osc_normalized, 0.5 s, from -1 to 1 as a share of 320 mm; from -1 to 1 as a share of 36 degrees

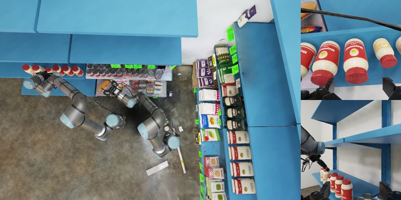R 272 463 276, 28 96 0, 96 -28 0, 88. L 229 1003 185, 62 15 -77, -24 97 0, 87. Camera -18 -3 1656, 21 2 -98, 33 -94 5

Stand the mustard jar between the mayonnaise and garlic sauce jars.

[0.000, 0.000, 0.000, 0.000, 0.000, 0.000, -1.00, 0.002, 0.000, 0.001, 0.000, 0.000, 0.000, -0.99]
